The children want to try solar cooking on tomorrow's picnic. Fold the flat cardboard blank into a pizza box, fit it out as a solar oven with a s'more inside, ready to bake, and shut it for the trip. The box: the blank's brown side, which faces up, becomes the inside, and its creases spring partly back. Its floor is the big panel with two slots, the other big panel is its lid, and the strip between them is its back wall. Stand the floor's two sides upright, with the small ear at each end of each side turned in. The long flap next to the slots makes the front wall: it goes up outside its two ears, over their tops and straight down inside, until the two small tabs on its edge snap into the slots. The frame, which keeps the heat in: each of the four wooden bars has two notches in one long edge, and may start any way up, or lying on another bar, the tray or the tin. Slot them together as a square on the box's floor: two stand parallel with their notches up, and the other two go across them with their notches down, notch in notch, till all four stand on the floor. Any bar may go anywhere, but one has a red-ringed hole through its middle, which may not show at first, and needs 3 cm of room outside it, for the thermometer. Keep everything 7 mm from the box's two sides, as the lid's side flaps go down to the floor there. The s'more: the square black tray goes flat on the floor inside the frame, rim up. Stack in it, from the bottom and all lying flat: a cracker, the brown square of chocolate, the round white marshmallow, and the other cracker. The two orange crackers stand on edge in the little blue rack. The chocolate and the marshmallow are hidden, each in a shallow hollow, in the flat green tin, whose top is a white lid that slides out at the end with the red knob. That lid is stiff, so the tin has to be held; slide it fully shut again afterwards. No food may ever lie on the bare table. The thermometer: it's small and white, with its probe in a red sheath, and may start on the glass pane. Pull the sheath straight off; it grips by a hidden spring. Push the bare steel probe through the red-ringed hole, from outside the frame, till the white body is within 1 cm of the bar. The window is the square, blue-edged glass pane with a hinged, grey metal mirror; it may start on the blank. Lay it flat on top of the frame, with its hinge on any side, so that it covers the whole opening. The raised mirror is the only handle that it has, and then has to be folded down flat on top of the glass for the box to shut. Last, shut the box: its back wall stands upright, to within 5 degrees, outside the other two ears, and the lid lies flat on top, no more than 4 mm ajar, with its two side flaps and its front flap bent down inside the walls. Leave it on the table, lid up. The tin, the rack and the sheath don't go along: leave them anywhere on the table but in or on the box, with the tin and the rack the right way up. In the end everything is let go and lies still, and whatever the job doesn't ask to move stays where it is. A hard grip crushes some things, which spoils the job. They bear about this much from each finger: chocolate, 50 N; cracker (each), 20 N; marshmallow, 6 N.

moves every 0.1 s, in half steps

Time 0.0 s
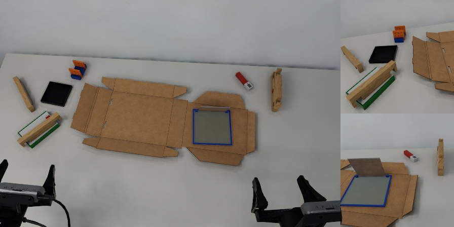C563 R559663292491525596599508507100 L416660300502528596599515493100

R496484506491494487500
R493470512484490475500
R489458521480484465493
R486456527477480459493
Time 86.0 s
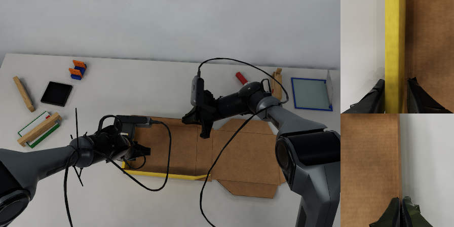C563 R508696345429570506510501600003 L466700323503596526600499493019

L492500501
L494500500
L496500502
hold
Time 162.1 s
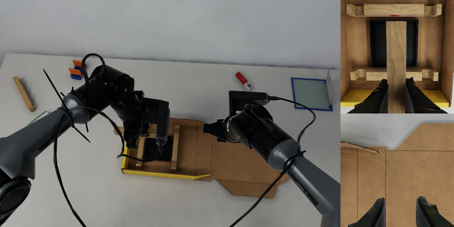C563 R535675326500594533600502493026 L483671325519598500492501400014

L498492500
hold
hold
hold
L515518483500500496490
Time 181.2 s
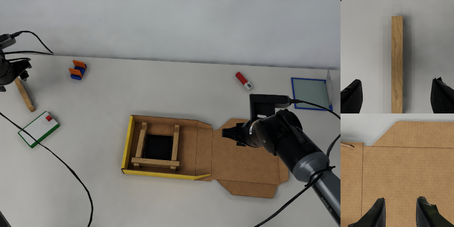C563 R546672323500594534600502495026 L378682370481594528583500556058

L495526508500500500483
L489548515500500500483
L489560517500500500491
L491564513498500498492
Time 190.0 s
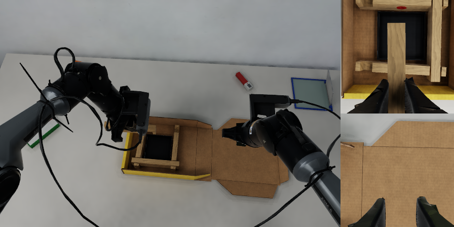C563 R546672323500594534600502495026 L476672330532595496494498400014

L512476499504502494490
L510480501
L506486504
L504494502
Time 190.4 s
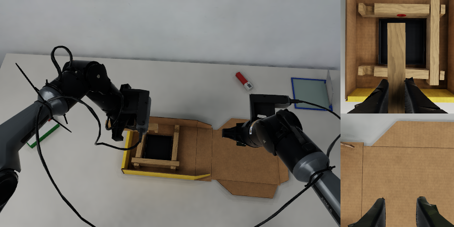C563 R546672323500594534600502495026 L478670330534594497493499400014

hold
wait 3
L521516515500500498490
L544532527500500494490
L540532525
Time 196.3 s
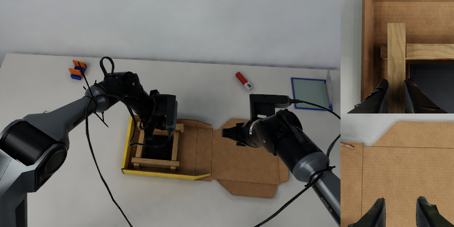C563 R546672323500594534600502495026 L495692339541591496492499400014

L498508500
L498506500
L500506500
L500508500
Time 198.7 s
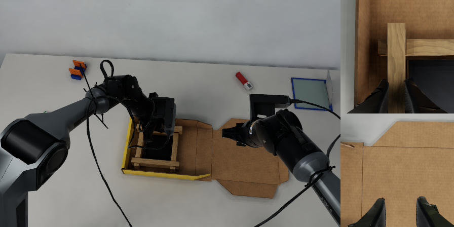C563 R546672323500594535600502495026 L495695339541591496492499400014

hold
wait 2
L498498502
L496498502
L496498502
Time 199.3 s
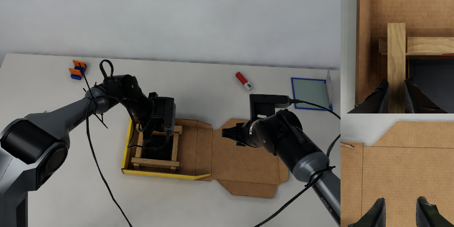C563 R546672323500594535600502495026 L494695339541591496492499400014

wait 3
L500500500
L500502498
L500504498
L500506498
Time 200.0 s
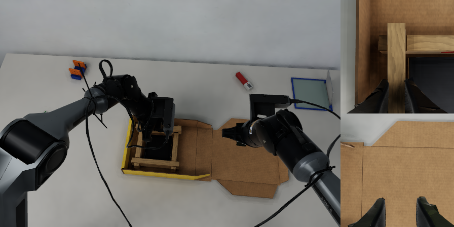C563 R546672323500594535600502495026 L494695339541591496492499400014

L502508500
L502508500
L502510500
L502514500
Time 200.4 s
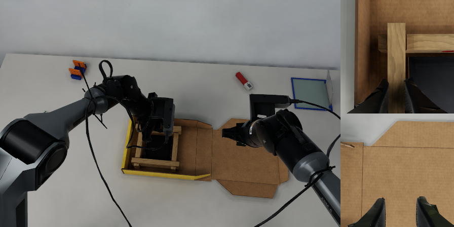C563 R546672323500594535600502495026 L494695339541591496491500400014

L502514500
L502512500
L502512498
L502512498
L502512498
L502510498
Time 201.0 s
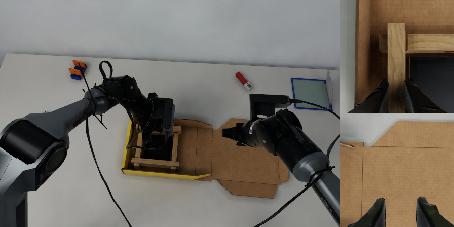C563 R546672323500594535600502495026 L494696339542591496491500400014

L502510498
L500508498
L500504500
hold
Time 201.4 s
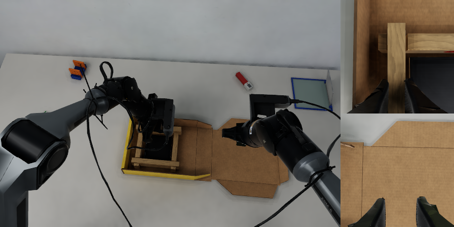C563 R546672323500594535600502495026 L494696339542591496492499400014

hold
L500506500499500508490
L500512500501500518490
L500514502501500516490
L498516500501500512490
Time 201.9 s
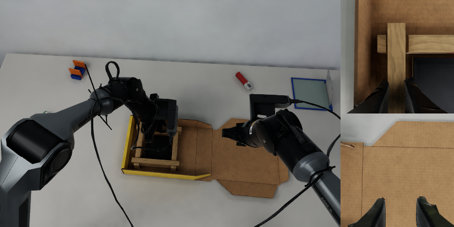C563 R546672323500594535600502495026 L494698340537593497493500400014

L498512500500500506490
L498510500
L496510500
L496510498
L496510498
L496508498
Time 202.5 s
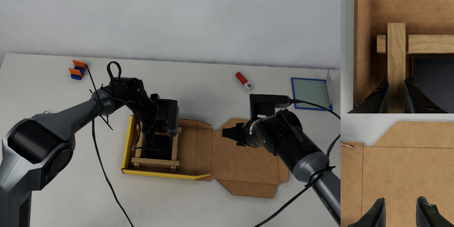C563 R546672323500594535600502495026 L494698340536593498493500400014

L496508498
L498506500
L498506500
L498506500
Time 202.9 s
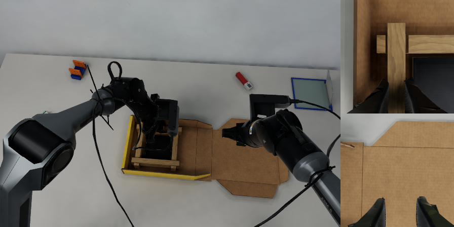C563 R546672323500594535600502495026 L494698340535594497493500400014

L498506498
L496506498
L498506498498502502514
L496506498498502502513
L498504498500502502510
L502488504
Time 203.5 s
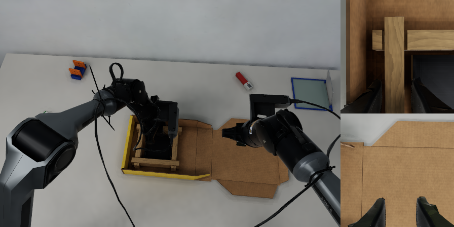C563 R546672323500594535600502495026 L494700339534594496492499400026

L502490504
L502490502
L502460502
L500430502
L486414525500486498500
L471410546500472498500
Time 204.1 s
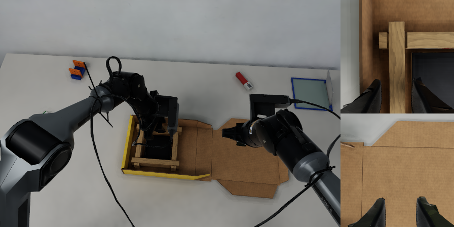C563 R546672323500594535600502495026 L493693341533594497494499400026

L454436563500462498506
L444460568500458500506
L454476555500464500500
L453480553498464500505
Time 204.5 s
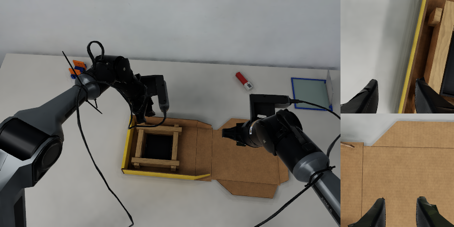C563 R546672323500594535600502495026 L484687352532595505515500401033

L448482556498462500505
L455486549498466500500
L447490552498464500500
L443490552498462498500
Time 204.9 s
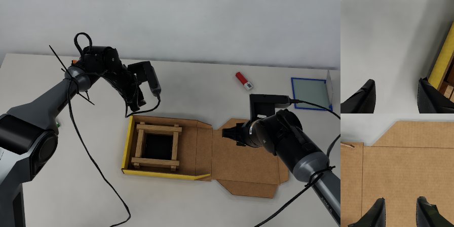C563 R546672323500594535600502495026 L476685361530595511534500406036

L449490545498466498500
L443488548498464498507
L439488548498462498507
L445488542500466498500
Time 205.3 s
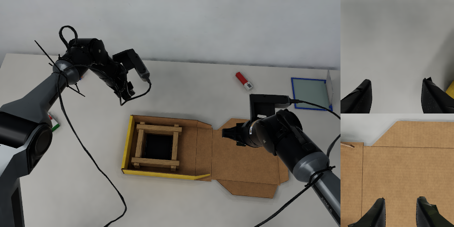C563 R546672323500594535600502495026 L467685368527595515549500413042

L441488542500464498500
L435488544500462498500
L442488540500466498500
L436488538500464498508
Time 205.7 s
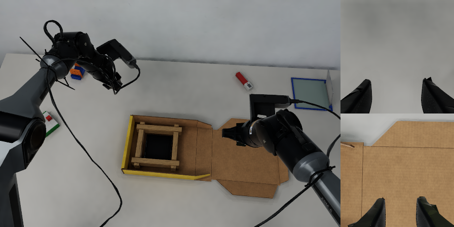C563 R546672323500594535600502495026 L456684374524595520565500424043

L432486539500462498508
L438488534500466498500
L432486535500464498500
L428486535502462498500
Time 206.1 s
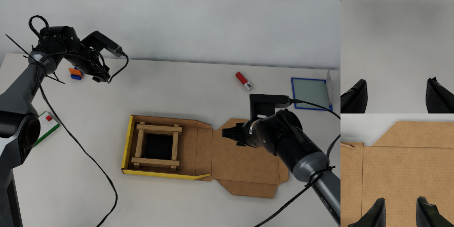C563 R546672323500594535600502495026 L443682381519595525580500439050

L436486530502466496500
L430486529502464496507
L432486527502466496507
L433488524502466498500
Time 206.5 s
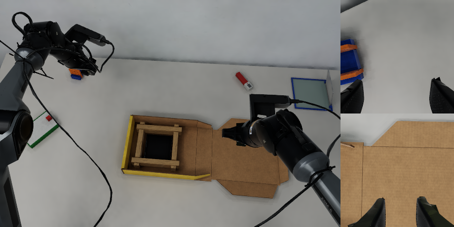C563 R546672323500594535600502495026 L431681385514595529590500456056

L455490517502476498500
L465490512502480498500
L469490512502482498500
L471490512502484498500
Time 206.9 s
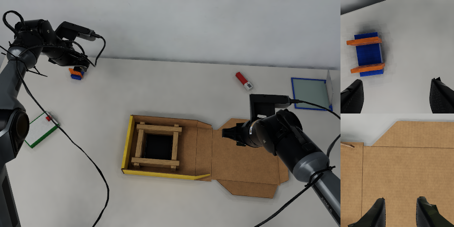C563 R546672323500594535600502495026 L425681387511595531594500465056

L471490512502484498500
L475490510502486498500
L478490507502488498500
L480490507502490496500
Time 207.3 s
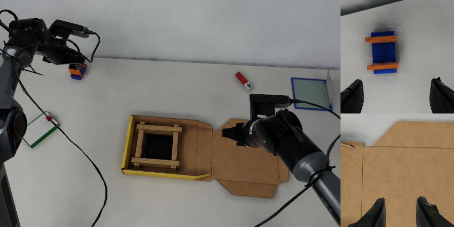C563 R546672323500594535600502495026 L421680388509594532596500471056

L482492507502490498500
L482492507502488498500
L488492505502490498500
L492492505502494498500
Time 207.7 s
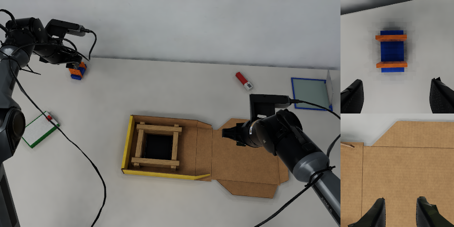C563 R546672323500594535600502495026 L418680388508594532597500475056

L494492504
L498492504
L498492506
L500492504
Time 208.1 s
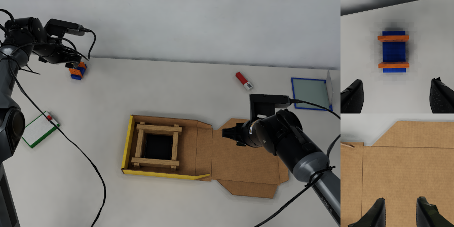C563 R546672323500594535600502495026 L418680389508594532597500476056

L500494504
hold
hold
hold
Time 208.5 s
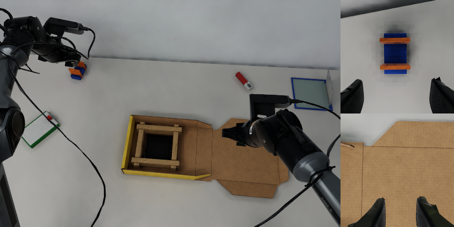C563 R546672323500594535600502495026 L418679389508594533597500476056

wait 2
L501528508
L501552516
L499562520
L499554518
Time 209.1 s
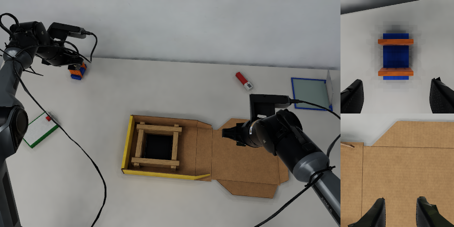C563 R546672323500594535600502495026 L418686391508594532597500477056

L501544514
L501536512
L503534508
L502532506500500500500
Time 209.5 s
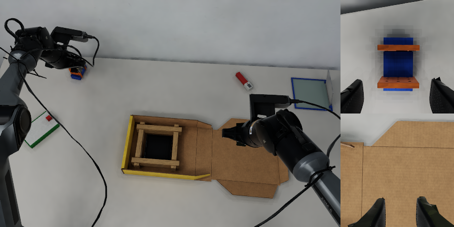C563 R546672323500594535600502495026 L417692392508594532598499478056

L502528504
L504524504
L504522506
L504520506
